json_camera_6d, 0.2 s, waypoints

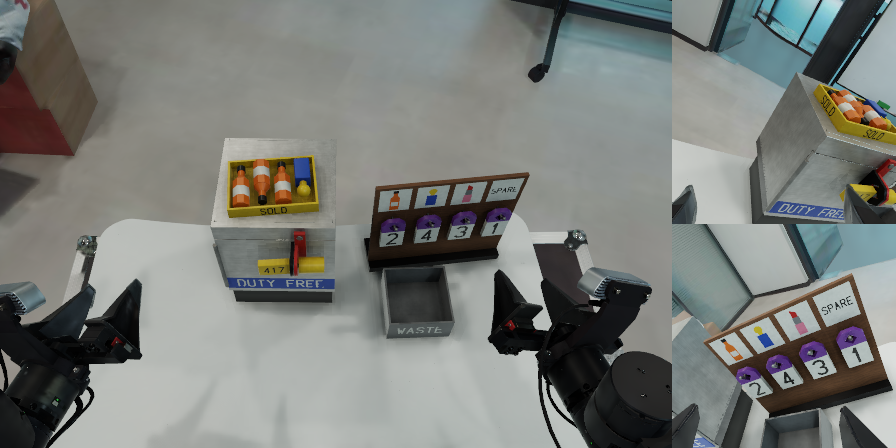R 214 70 633, -23 -69 68, 87 17 47, 70. L -248 77 609, 26 -72 65, 86 -13 -49, 73. Camera 780, 1 -58 -82
{"right": {"position": [0.214, 0.070, 0.633], "rotation": [0.437, -0.701, -0.564, 0.869, 0.165, 0.467], "gripper": 0.070}, "left": {"position": [-0.248, 0.077, 0.609], "rotation": [-0.436, -0.686, -0.583, 0.863, -0.134, -0.487], "gripper": 0.073}}

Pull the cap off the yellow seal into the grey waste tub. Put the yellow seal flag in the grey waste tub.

{"right": {"position": [0.180, 0.063, 0.631], "rotation": [0.615, -0.671, -0.414, 0.730, 0.287, 0.620], "gripper": 0.059}, "left": {"position": [-0.227, 0.065, 0.611], "rotation": [-0.604, -0.649, -0.462, 0.742, -0.248, -0.622], "gripper": 0.063}}
